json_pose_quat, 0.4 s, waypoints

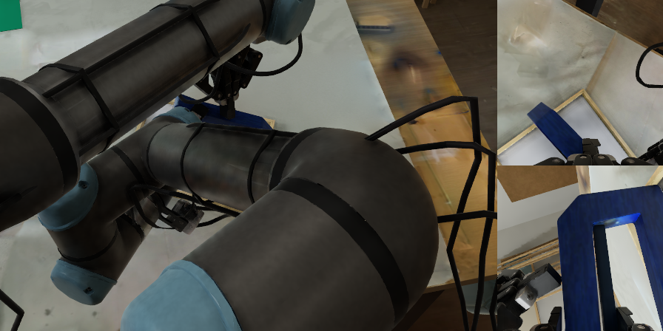R 557 15 133, 89 -45 -9, 7 33 -94, 52. L 555 -36 161, -36 -5 -93, -59 78 19, 0. Camera 5 -12 872, 53 -6 -84, -4 -100 5
{"right": {"position": [0.557, 0.015, 0.133], "rotation": [0.443, -0.279, 0.684, -0.508], "gripper": 0.052}, "left": {"position": [0.555, -0.036, 0.161], "rotation": [0.183, 0.326, -0.927, -0.038], "gripper": 0.000}}

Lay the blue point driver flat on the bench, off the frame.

{"right": {"position": [0.556, 0.014, 0.138], "rotation": [0.440, -0.276, 0.685, -0.510], "gripper": 0.011}, "left": {"position": [0.554, -0.034, 0.156], "rotation": [0.185, 0.326, -0.926, -0.040]}}
